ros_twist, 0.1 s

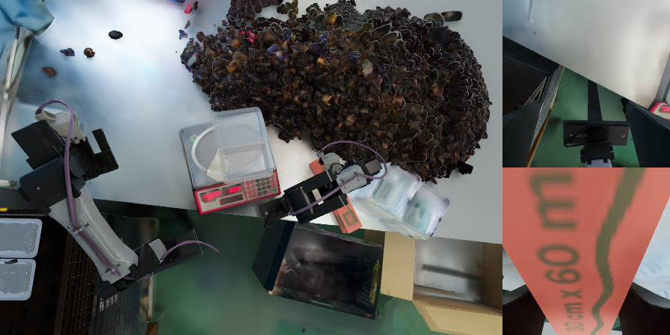R -23 -410 26, 0 0 -100, 7 -100 0, 60. L 274 273 322, 47 1 -88, 1 -100 0, 87. Camera 12 10 1070, 16 -15 -98, -35 -93 9

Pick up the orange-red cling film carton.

right_twist: {linear: {x: 0.000, y: -0.015, z: 0.073}, angular: {x: -0.04, y: 0.00, z: 0.01}}
right_gripper: {position: 0.019}
left_twist: {linear: {x: 0.000, y: 0.000, z: 0.000}, angular: {x: 0.00, y: 0.00, z: 0.00}}
left_gripper: {position: 0.087}
